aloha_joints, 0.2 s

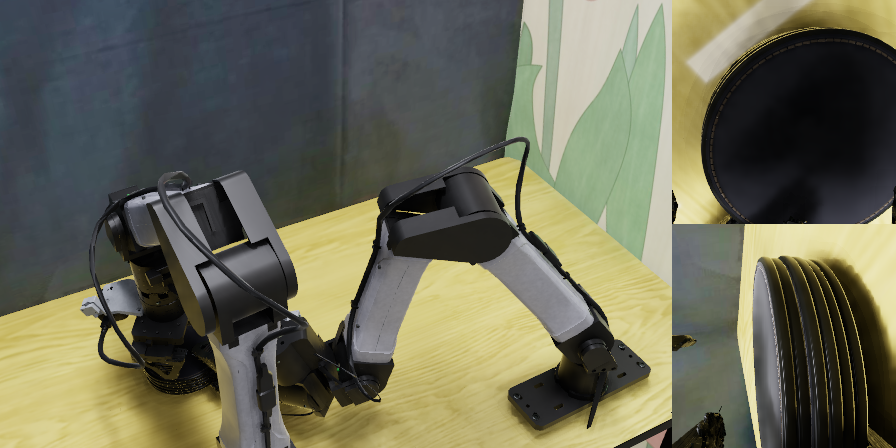R joints 70 129 53 52 36 104, 268 201 34, 82 48 -31, -26 -17 -95, 50. L joints 3 91 58 -51 4 -53, 286 232 68, 9 -7 -99, 81 -57 12, 86. Camera -488 415 905, 68 -37 -63, -48 -88 0
[0.054, 1.594, 1.009, -0.889, 0.071, -0.922, 0.92, 1.222, 2.250, 0.929, 0.915, 0.635, 1.817, 0.53]

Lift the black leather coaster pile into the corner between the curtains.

[0.072, 1.556, 1.006, -0.928, 0.092, -0.899, 0.92, 1.223, 2.242, 0.915, 0.934, 0.647, 1.818, 0.53]
